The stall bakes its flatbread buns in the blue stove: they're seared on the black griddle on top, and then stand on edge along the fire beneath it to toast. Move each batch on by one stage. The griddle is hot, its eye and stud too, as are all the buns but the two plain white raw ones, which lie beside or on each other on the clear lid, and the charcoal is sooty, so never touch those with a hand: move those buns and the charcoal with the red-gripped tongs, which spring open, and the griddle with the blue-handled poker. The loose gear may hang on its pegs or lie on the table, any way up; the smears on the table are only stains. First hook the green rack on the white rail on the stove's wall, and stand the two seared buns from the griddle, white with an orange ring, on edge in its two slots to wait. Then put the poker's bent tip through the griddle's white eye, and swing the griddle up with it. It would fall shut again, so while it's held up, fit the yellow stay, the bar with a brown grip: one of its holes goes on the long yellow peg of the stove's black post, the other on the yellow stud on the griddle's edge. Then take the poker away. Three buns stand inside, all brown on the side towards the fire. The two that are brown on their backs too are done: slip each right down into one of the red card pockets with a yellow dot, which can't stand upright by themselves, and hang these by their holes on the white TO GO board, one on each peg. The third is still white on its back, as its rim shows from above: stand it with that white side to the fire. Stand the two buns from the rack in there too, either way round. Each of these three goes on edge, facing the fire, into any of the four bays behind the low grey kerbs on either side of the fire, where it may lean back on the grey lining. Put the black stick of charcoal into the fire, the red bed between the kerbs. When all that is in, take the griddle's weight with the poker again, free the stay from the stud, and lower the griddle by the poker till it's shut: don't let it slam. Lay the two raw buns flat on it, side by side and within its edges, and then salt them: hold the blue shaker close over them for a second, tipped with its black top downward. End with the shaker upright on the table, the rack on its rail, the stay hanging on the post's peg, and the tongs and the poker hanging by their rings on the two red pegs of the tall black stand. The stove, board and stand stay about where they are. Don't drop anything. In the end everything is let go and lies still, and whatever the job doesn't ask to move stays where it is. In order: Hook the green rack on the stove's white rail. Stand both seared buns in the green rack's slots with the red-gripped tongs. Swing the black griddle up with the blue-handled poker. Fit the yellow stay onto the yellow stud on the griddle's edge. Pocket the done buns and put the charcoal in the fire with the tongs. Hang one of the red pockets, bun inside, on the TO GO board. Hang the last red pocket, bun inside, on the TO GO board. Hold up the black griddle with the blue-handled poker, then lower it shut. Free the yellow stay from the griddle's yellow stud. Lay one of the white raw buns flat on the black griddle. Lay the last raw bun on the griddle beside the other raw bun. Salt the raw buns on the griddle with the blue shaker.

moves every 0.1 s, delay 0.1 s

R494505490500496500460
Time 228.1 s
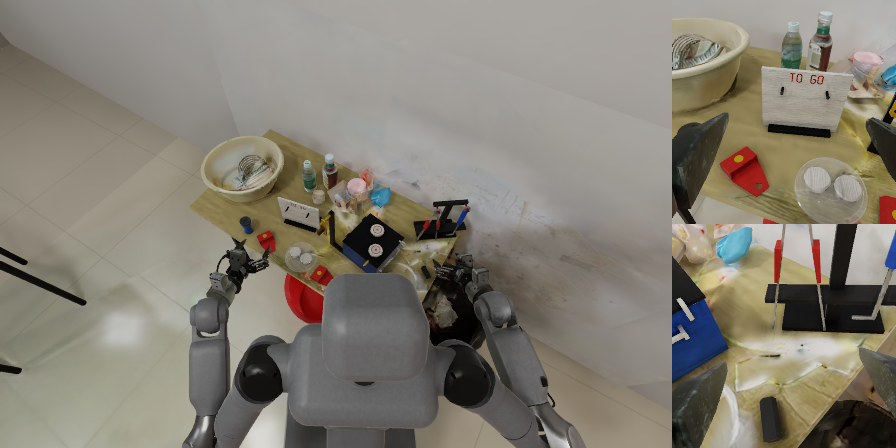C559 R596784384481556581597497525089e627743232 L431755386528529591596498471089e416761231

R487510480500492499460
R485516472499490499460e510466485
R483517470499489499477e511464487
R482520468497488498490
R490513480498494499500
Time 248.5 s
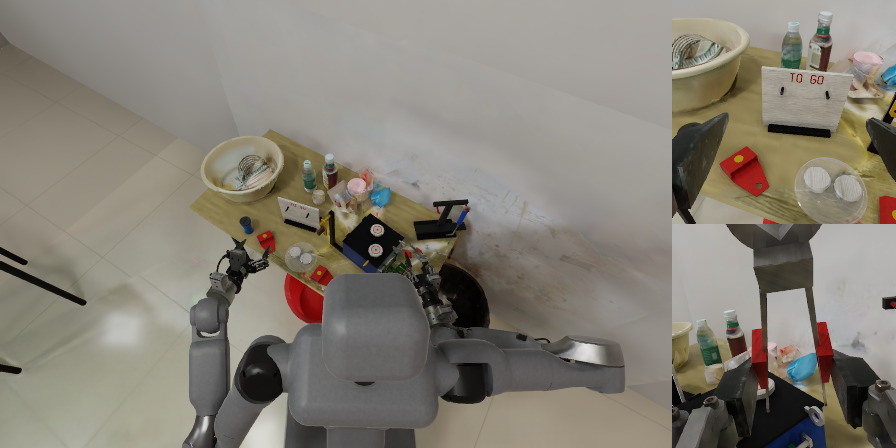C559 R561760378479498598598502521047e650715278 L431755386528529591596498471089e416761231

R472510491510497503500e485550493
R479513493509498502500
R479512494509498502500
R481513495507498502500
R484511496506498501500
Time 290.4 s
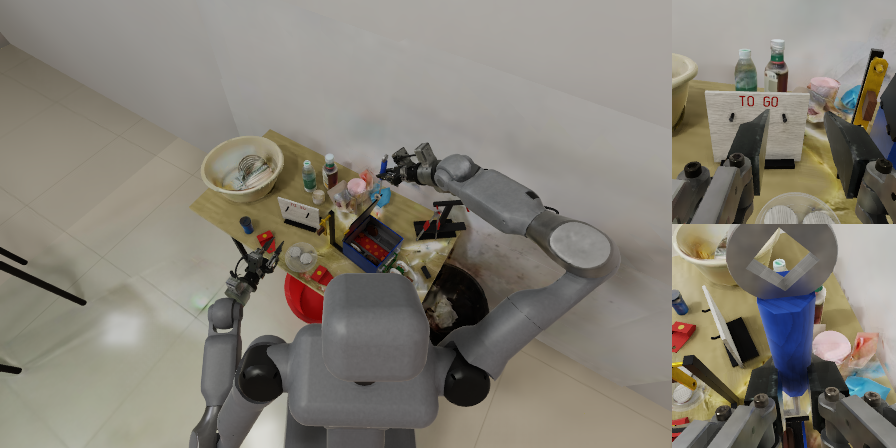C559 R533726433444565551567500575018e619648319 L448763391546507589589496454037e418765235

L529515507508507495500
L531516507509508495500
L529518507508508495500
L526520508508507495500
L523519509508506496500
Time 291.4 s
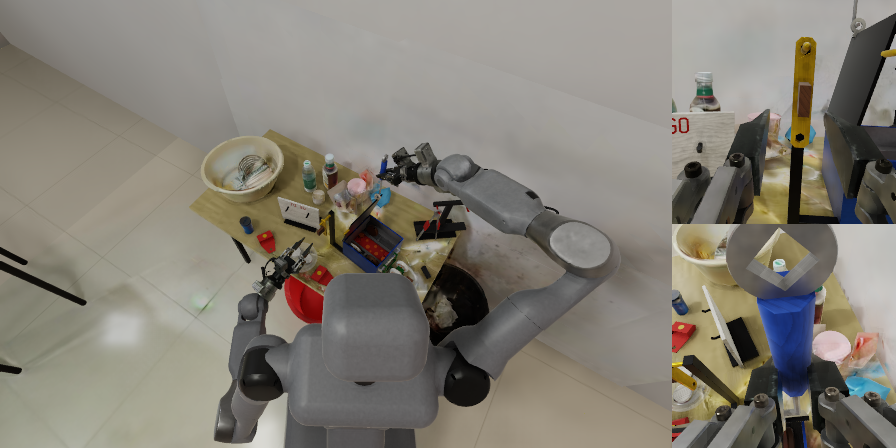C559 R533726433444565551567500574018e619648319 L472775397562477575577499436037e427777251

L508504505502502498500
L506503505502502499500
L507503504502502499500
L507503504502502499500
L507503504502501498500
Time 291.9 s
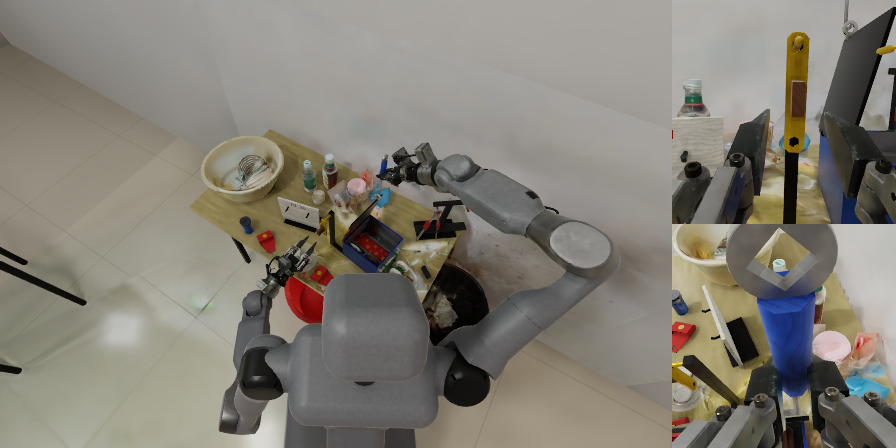C559 R533726433444565551567500574018e619648319 L475776399565473571574501433037e429780256

L504501503
L502501501e495499503
Le493498501
hold
hold
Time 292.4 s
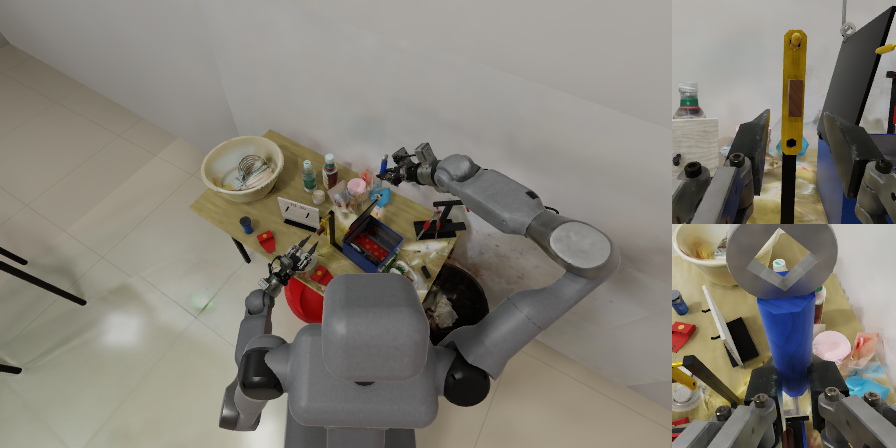C559 R533726433444565551567500574018e619648319 L477777400565471571574500433037e428780258

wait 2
L505498506
L509496510
L511494511
L507497506
L505497505
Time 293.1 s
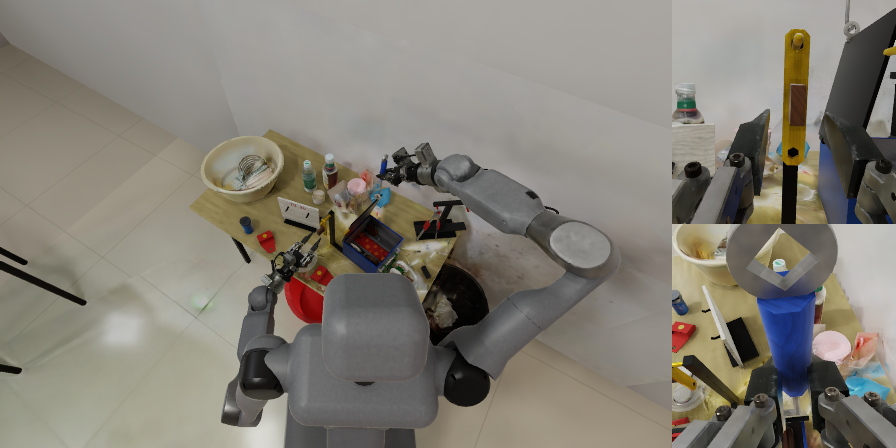C559 R533726433444565551567500574018e619648319 L479775403564471571574500433037e429781260

L505498505
L506497506e496500506
L506498505e495499505
L506498505
L506498505
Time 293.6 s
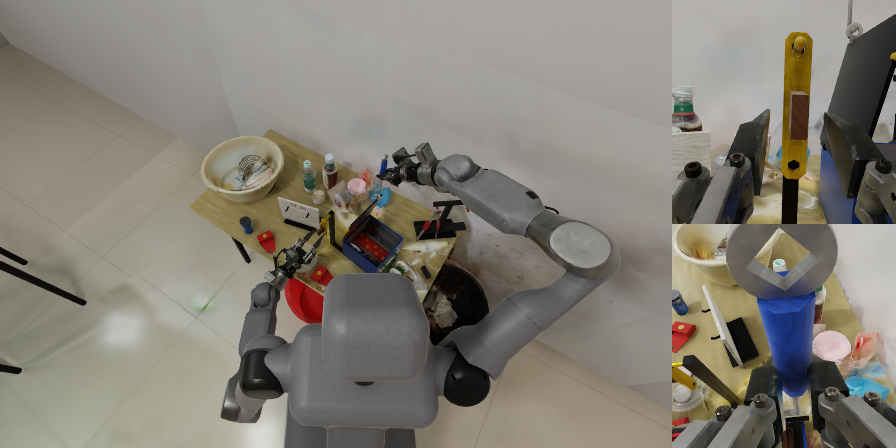C559 R533726433444565551567500574018e619648319 L482774405564471571574500433037e429781263

L504499504
L503500501
hold
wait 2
L501501500500500500495
L500500500500500500495
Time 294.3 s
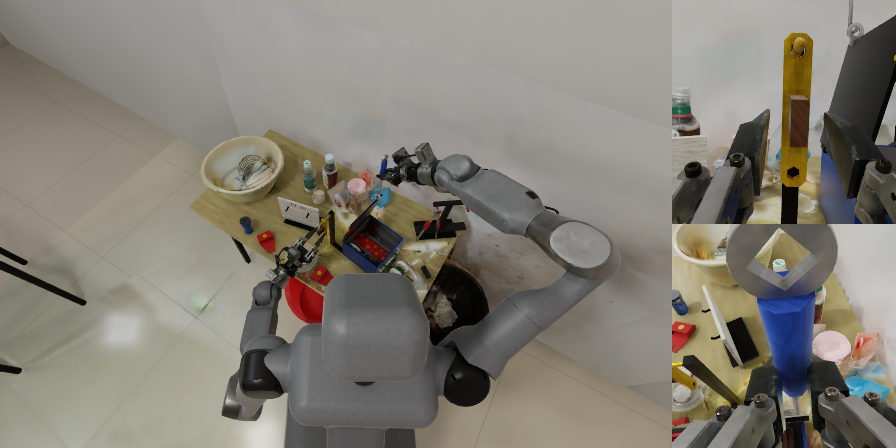C559 R533726433444565551567500574018e619648319 L483774407564471571574500433036e429782264

L500500500500500500492
L500500500500500500492
L500500500500500500492
L500500500500500500492
L500500500500500500492
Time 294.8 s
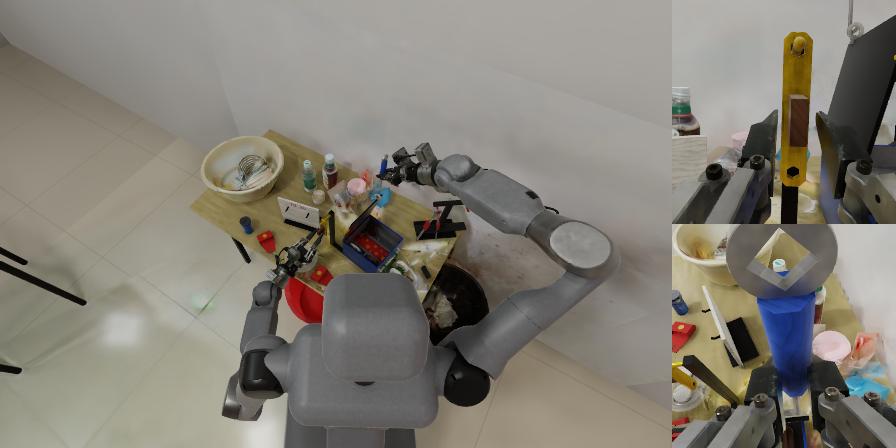C559 R533726433444565551567500574018e619648319 L483774407564471571574500433025e429782264

L500500500500500500492
L500500500500500500492
L500500500500500500492
L500500500500500500493
L500500500500500500495
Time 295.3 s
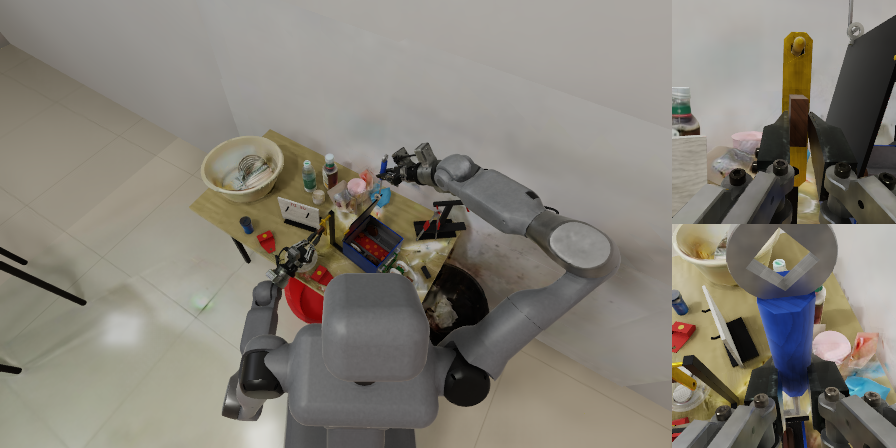C559 R533726433444565551567500574018e619648319 L483774407564471571574500433012e429782264

L500500500500500500495
L500500500500500500495
L500500500500500500495
L500500500500500500495
L502499497494501495506
L504498495487501489500
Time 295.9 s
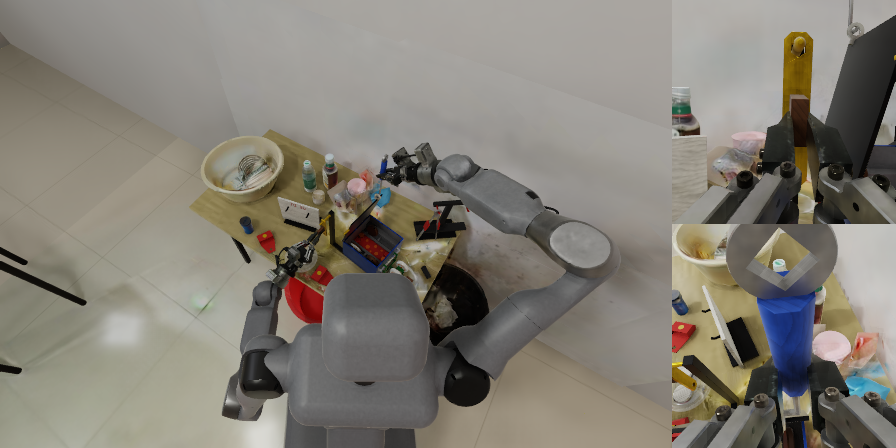C559 R533726433444565551567500574018e619648319 L483774407564471571574498432010e429782263

L505497493486500487500
L505496493487500486500
L504496494487500486500
L504496494488500486500e498496486
L504495494488500486500e497495487
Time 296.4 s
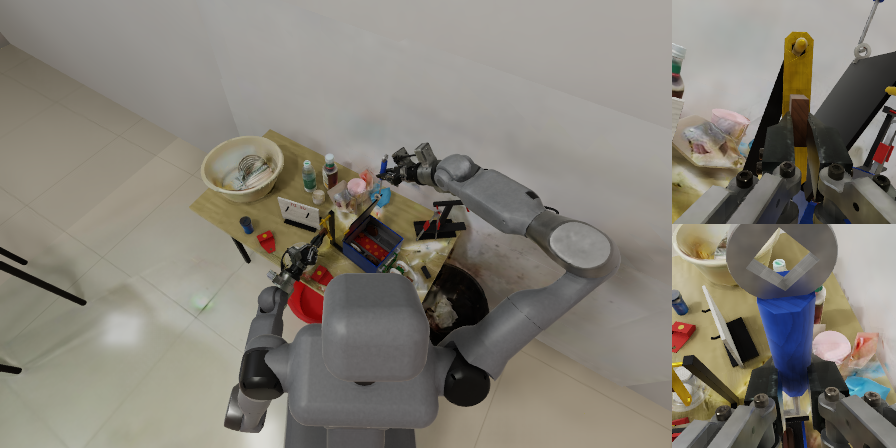C559 R533726433444565551567500574018e619648319 L486773404558475577568464437010e432781256

L505496494487500486500
L504495494488500486500
L504494494488500485500
L503493495487499485500e498495488
L502493495487499486500e494494489
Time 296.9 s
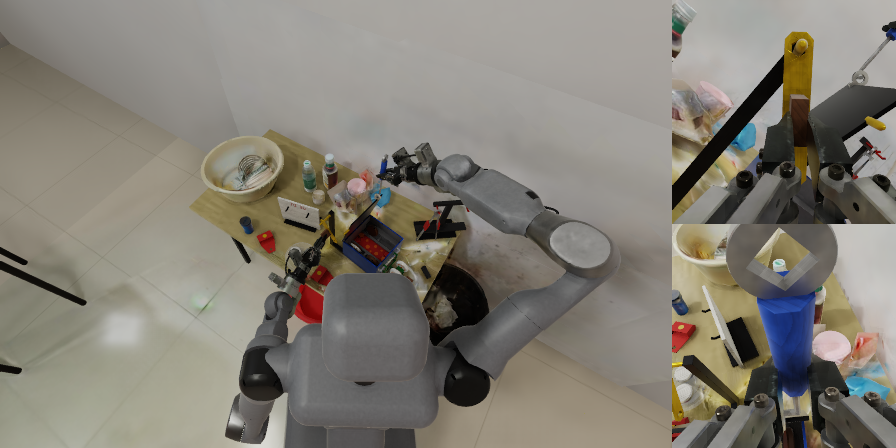C559 R533726433444565551567500574018e619648319 L488771401552480583555433449010e435780250

L503493495488500487500
L502493495488500486500
L502493496488500485500
L501492497488500486500e495496494
L501492498488500486500e490496496
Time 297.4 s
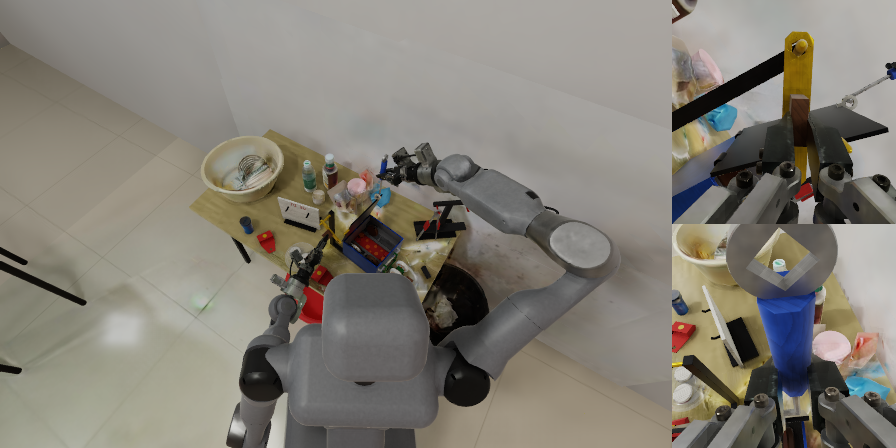C559 R533726433444565551567500574018e619648319 L489768399548487587534411468010e436778245

L501492498488500487500
L501492498487499486500
L500492498487499486500e498498498
L499492499488500486500e490498501
L500492499488500487500
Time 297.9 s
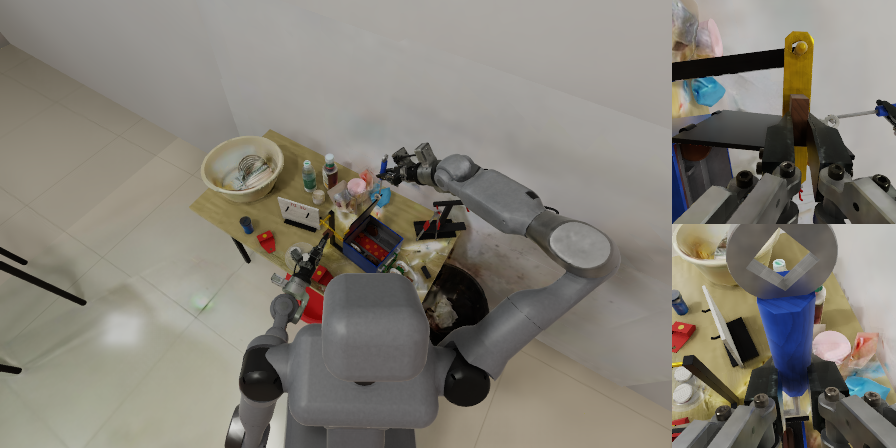C559 R533726433444565551567500574018e619648319 L490764398545496589508401491010e436778243

L500495500493500493500
L499498500e496499501
Le493499501
hold
hold
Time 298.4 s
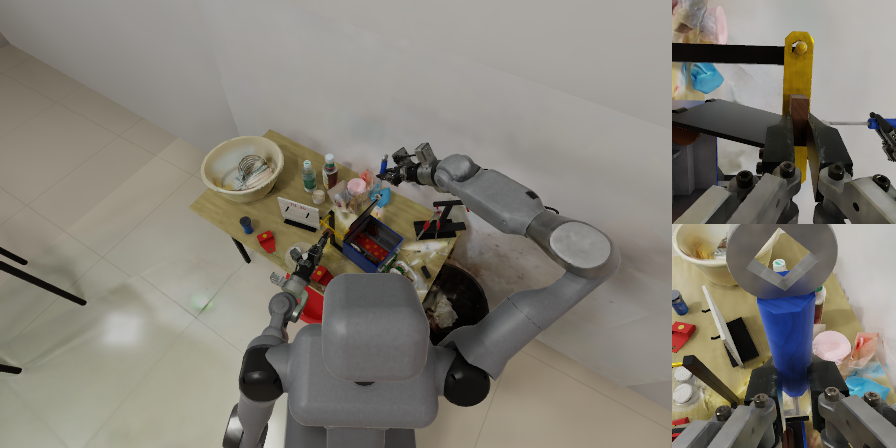C559 R533726433444565551567500574018e619648319 L490763398545499589500400499010e434777244

hold
L501499501
L502499501
L505499504e489500509
L508500507e487501513
L509500507
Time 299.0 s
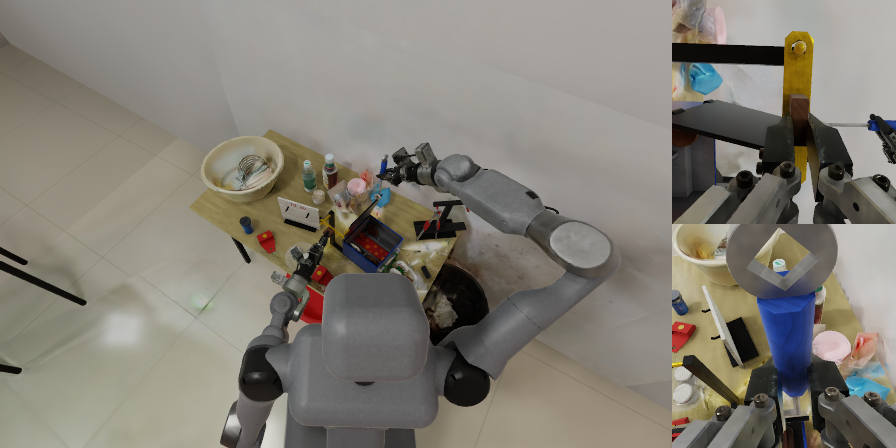C559 R533726433444565551567500574018e619648319 L491763399545499589500400499010e433778246

L505500504
L504500504
L505500505e493501509
L506500506e491501511
L506501505
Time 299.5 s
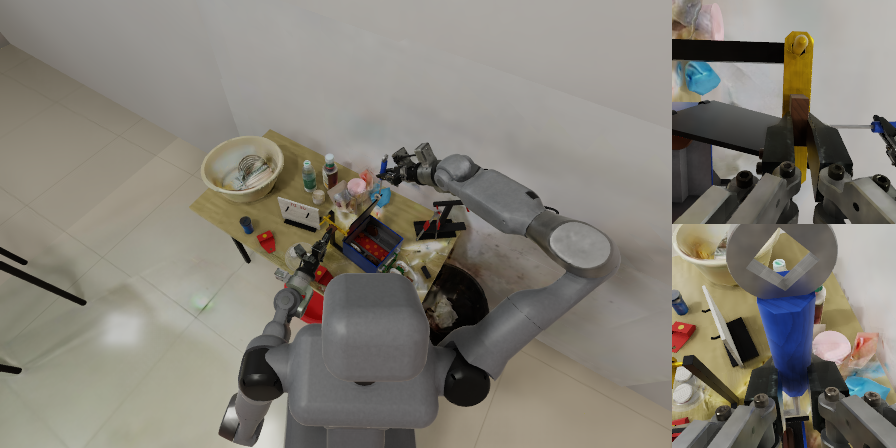C559 R533726433444565551567500574018e619648319 L494763402545499589500400499010e431778250

L505501504
L503501502
L501500501
hold
hold
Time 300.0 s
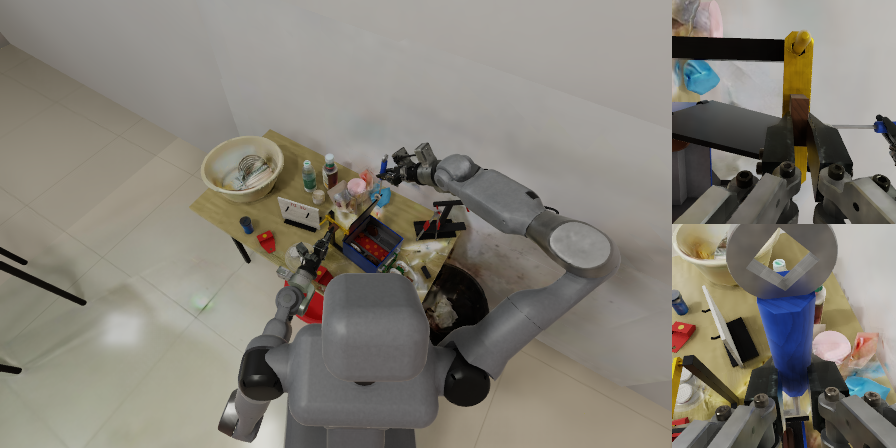C559 R533726433444565551567500574018e619648319 L495763403545499589500400499010e430779252

L500500500500500500531
L500500500500500500531
L501500500500500500524
L501500500500500500508
hold
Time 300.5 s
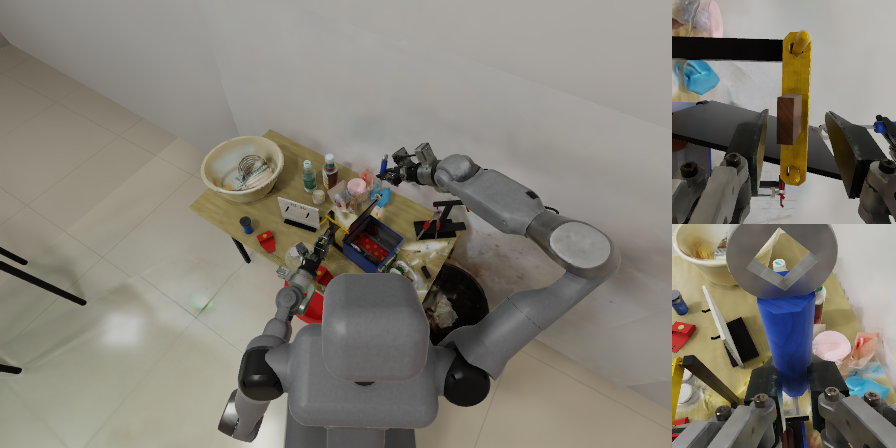C559 R533726433444565551567500574018e619648319 L495763403545499589500400499039e430779252

hold
hold
hold
L496500492
L492500484
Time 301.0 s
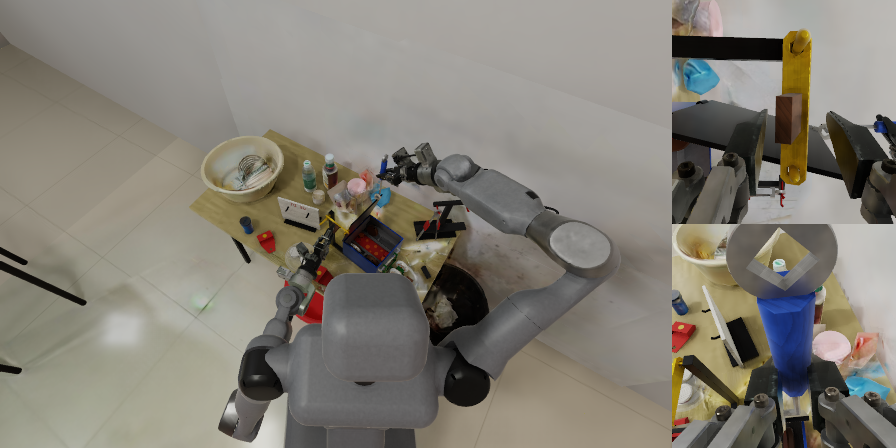C559 R533726433444565551567500574018e619648319 L495763403545499589500400499040e429779251

L489500479
L490500480
L491500483
L493500487
L496499492
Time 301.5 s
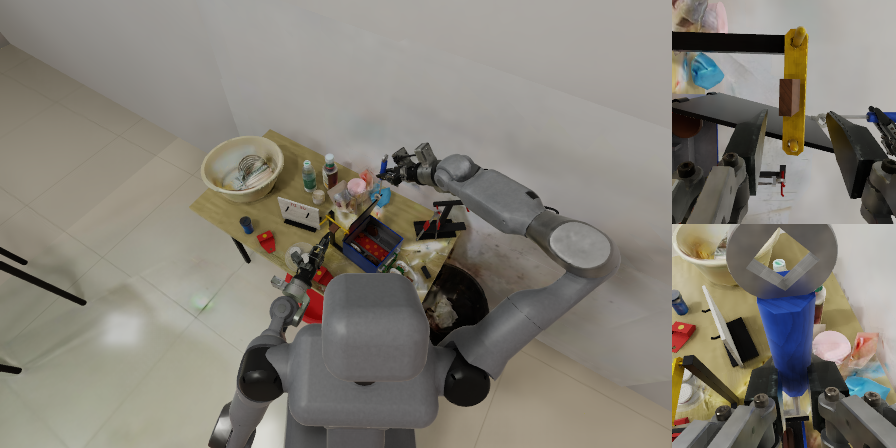C559 R533726433444565551567500574018e619648319 L491763394545499589500400499040e426774242

L497499493
L496499493
L496500492
L496499493
L496499493
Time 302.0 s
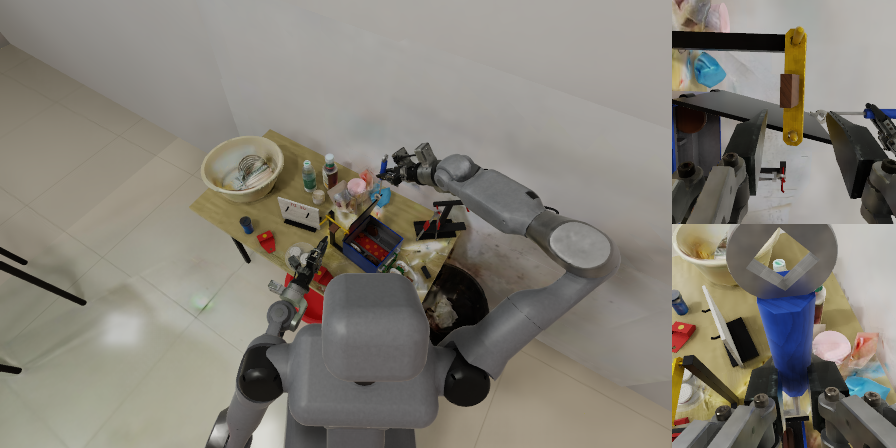C559 R533726433444565551567500574018e619648319 L489763391545499589500400499040e425771238

L496499493
L498500495
L499499498
hold
hold
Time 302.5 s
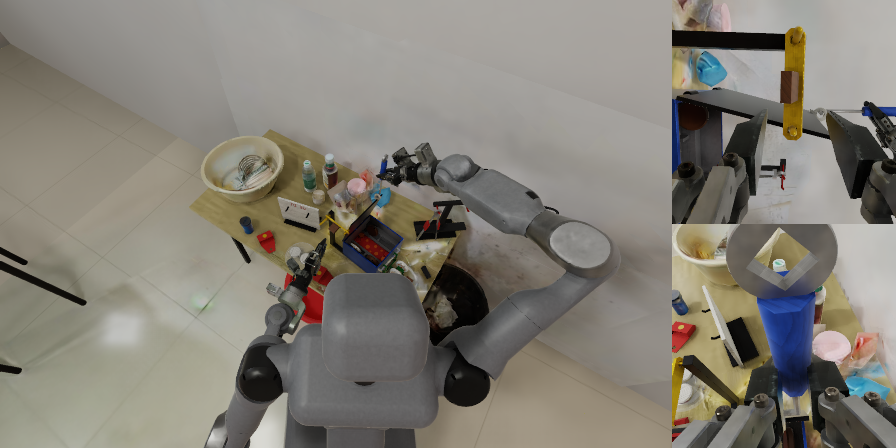C559 R533726433444565551567500574018e619648319 L488763389545499589500400499040e424769236

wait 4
R504501499
R508502498501500501490
R510501502
R511501506
R510500510
R511501511
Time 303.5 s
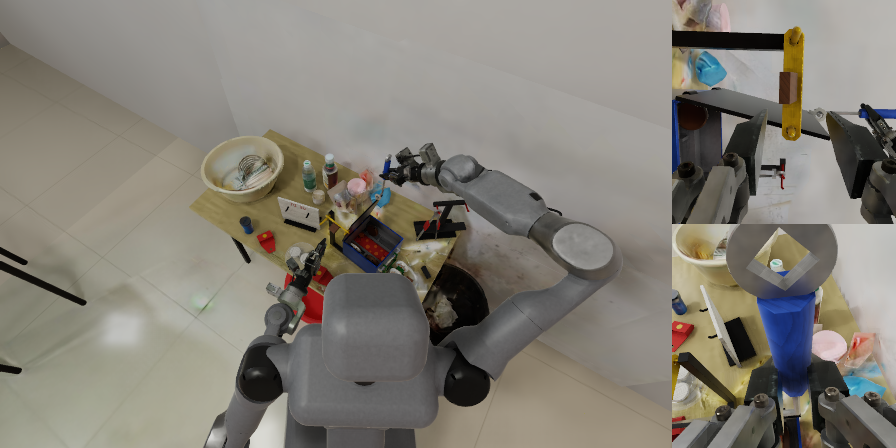C559 R536726434443564551566500575018e621649318 L488763389545499589500400499040e424769236

R518500507499502499490
R525499502499504499490
R531503494499505499490
R533510487499506499490
R528513485499505499490
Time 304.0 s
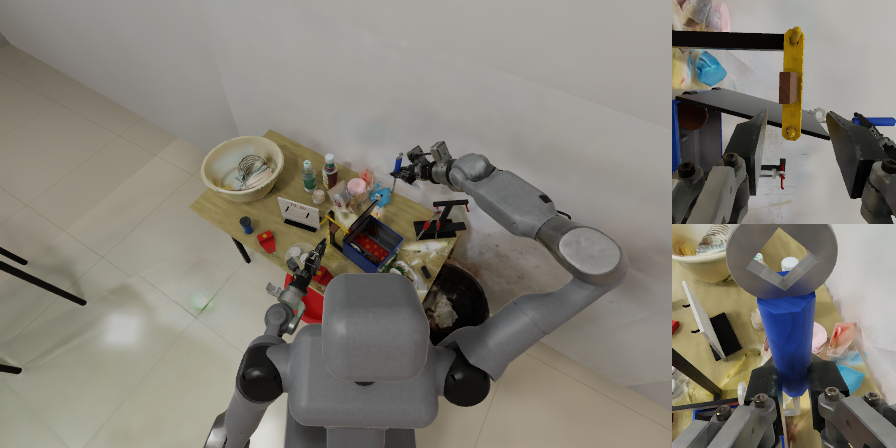C559 R547727435447566553570499571018e624650315 L488763389545499589500400499040e424769236

R526515483499505500490
R526517481498505500490
R527519479498505499490e515506478
R516511487499503499490
R516512487499503500490
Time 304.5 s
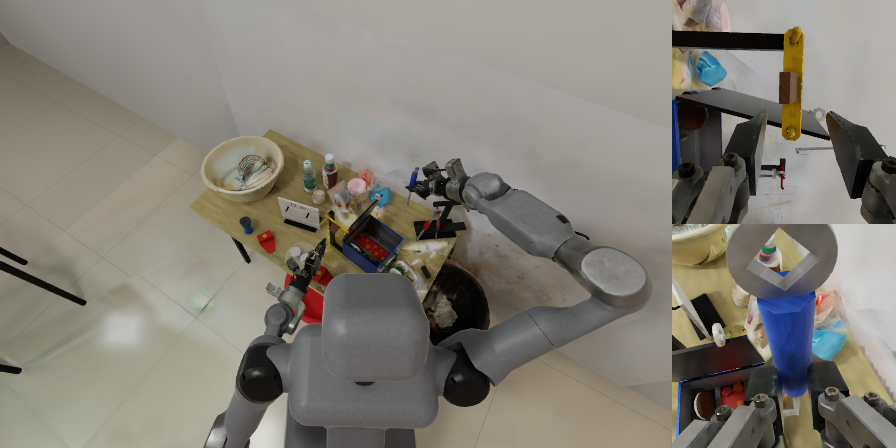C559 R559735427453568556576500565018e632653305 L488763389545499589500400499040e424769236

R522515485499505500490
R528521482498506500490
R516512488499503500490
R517512489499504500490e505502488
R523515488499506499490e507503485
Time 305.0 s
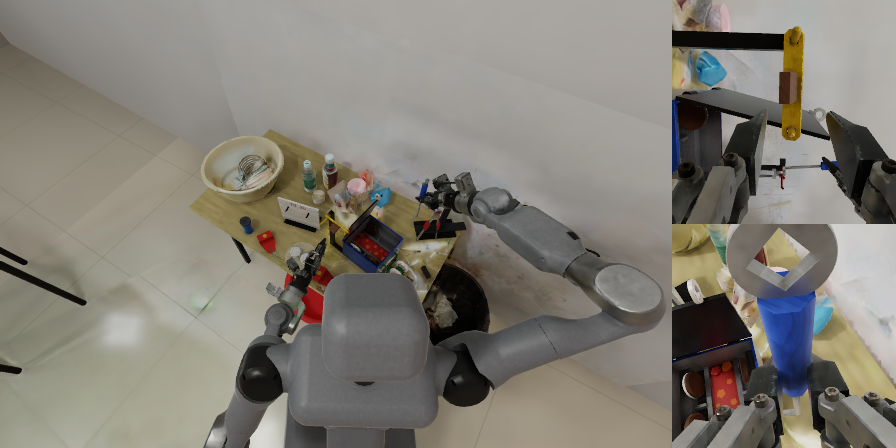C559 R569741420457569558581500559018e637657298 L488763389545499589500400499040e424769236

R529521484498507499490
R517513489498504500490
R518512492498504500490
R525515493499506499490
R531521490498508499490e506505487
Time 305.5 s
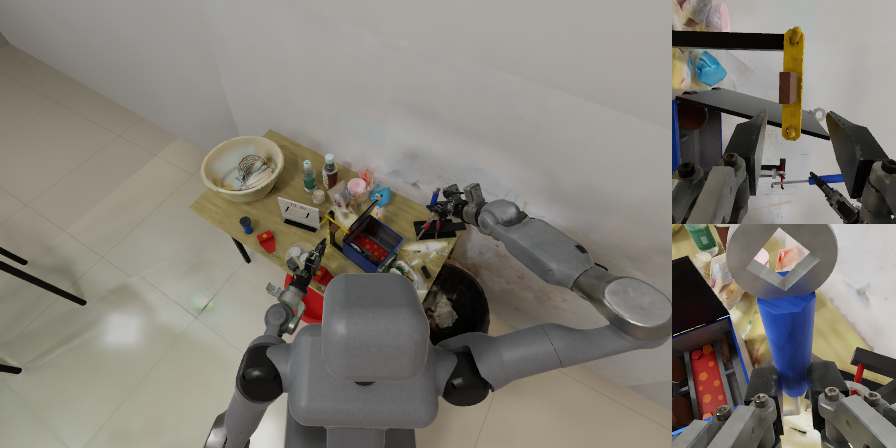C559 R580748415464571560586500551018e640660292 L488763389545499589500400499040e424769236

R518513493498505500490e500498493
R518513496499505500490
R525517496499507499490
R530523493497509499490
R517514496498505500490
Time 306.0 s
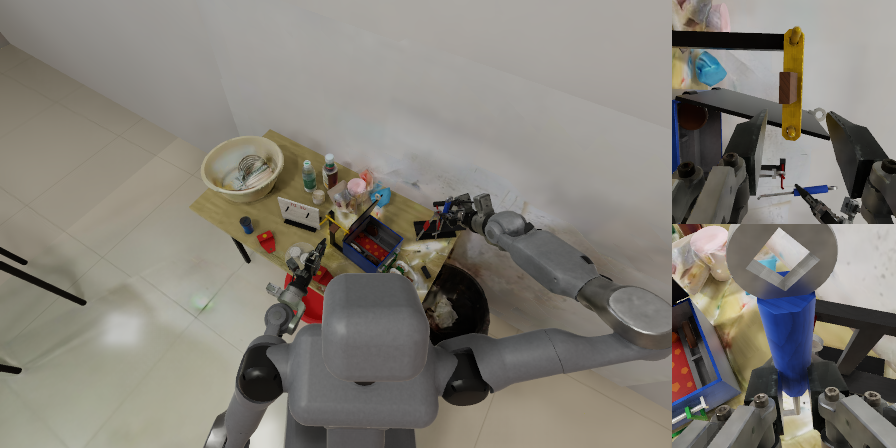C559 R593757412473573562591500541018e642662288 L488763389545499589500400499040e424769236

R516515497499505500490
R523521497498507499490e501502501
R528527495497508500490e501504502
R518517497498505500490
R518518498499506500490
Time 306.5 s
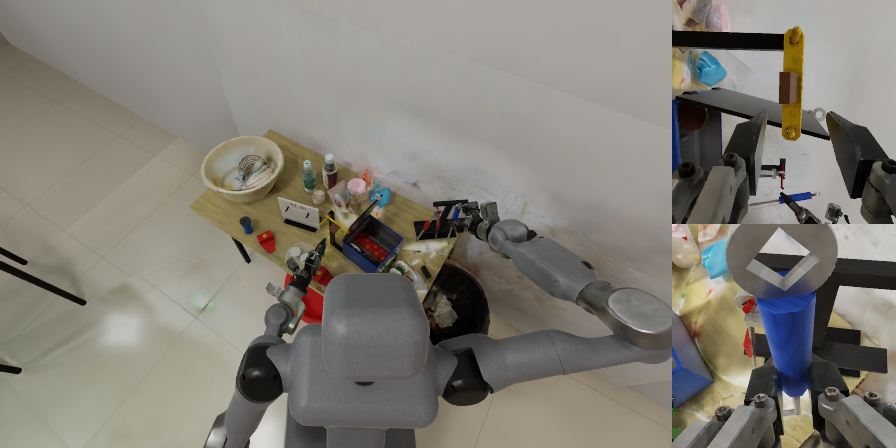C559 R603766411480576562595500531018e643664287 L488763389545499589500400499040e424769236

R521523498499507499490
R525531496497508500490
R515520497498505500490
R514517500498505500490
R514518503498506500490
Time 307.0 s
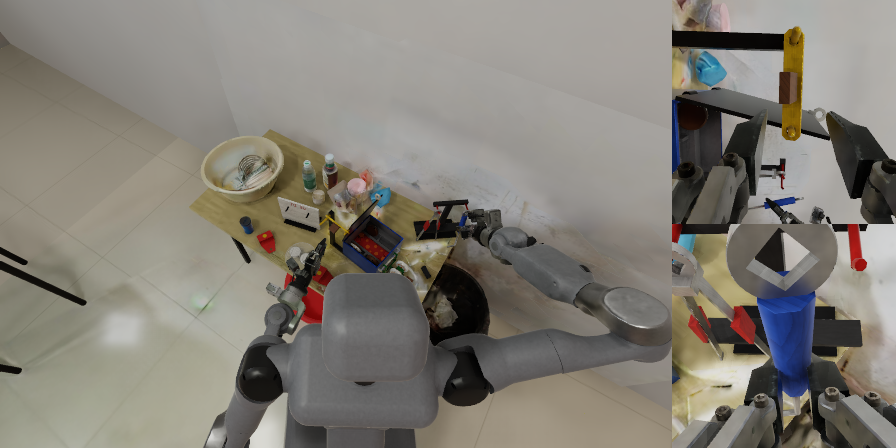C559 R612776410487578562598500521018e644668289 L488763389545499589500400499040e424769236

R515520503498506500490
R512516502499505500490
R509512501499504500490e502509503
R506509503
R504507506500502500490
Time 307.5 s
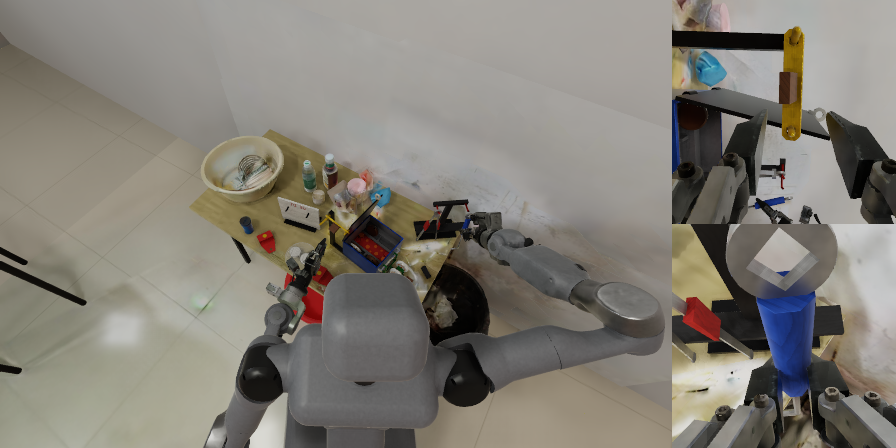C559 R618783411493579561599499513018e645670293 L488763389545499589500400499040e424769236

R504506506500503500490
R503505505
R503504506499502500490
R503504506
R502503505
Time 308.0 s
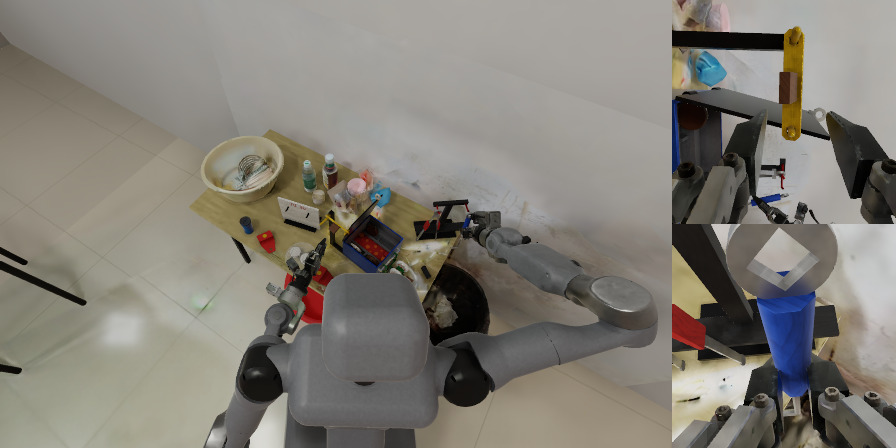C559 R620786413495580560600500509018e644671296 L488763389545499589500400499040e424769236

R501503503
hold
hold
hold
hold
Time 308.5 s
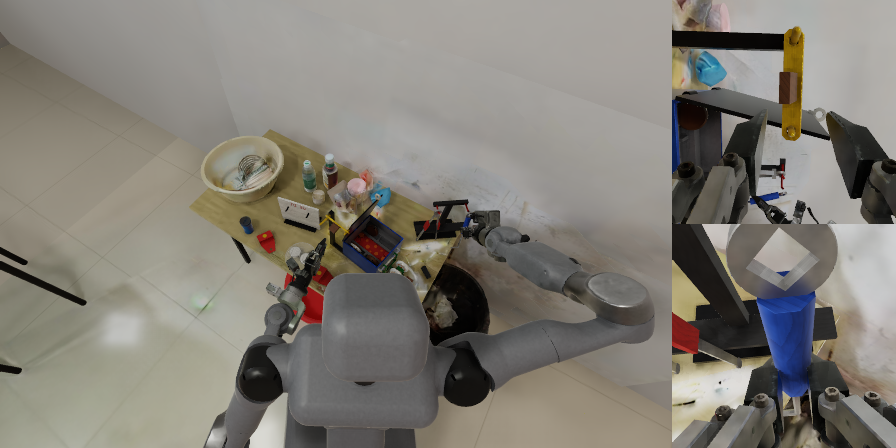C559 R620787414495580560600500509018e643671298 L488763389545499589500400499040e424769236

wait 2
R500499504
R499499508500501500490
R499501511501501500490
R500503511
R501505509502500500490
R500505510504500500490
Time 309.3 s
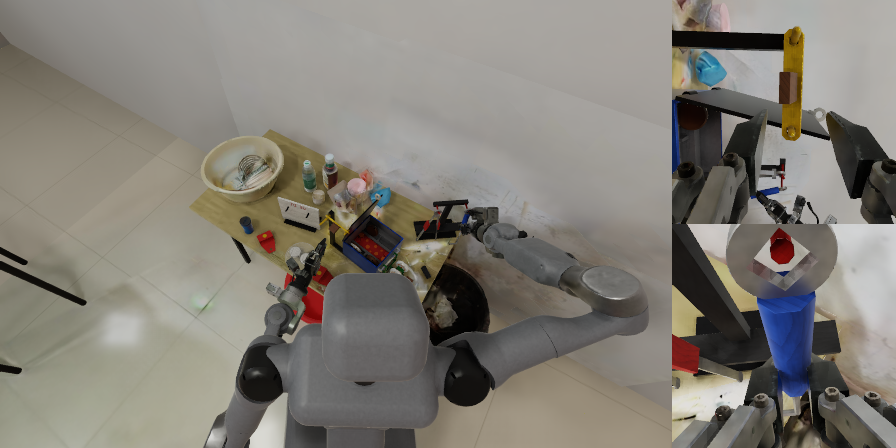C559 R620787419495579562600500508018e642671302 L488763389545499589500400499040e424769236

R499505508505500500490
R500504506505500500490
R500503505504500500490
R500503504504500500490
R501502506505500500490
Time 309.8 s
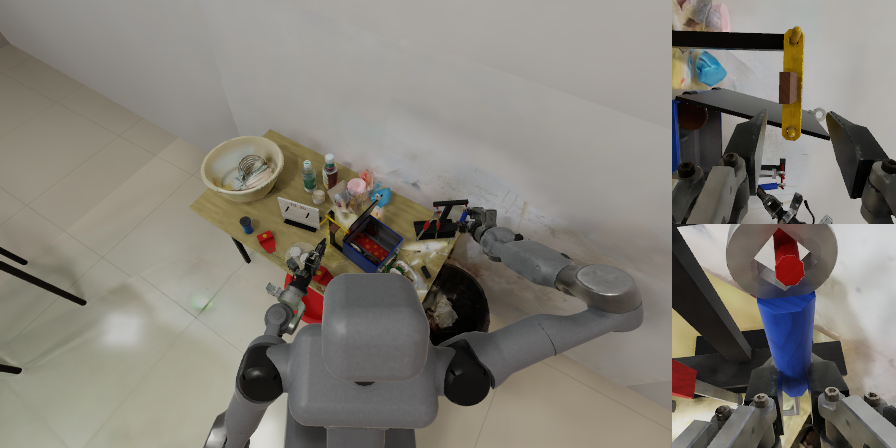C559 R619788423495573568600500508018e642673304 L488763389545499589500400499040e424769236

R501503505504501501490
R501503502
R501502500
R502501500
R502501499
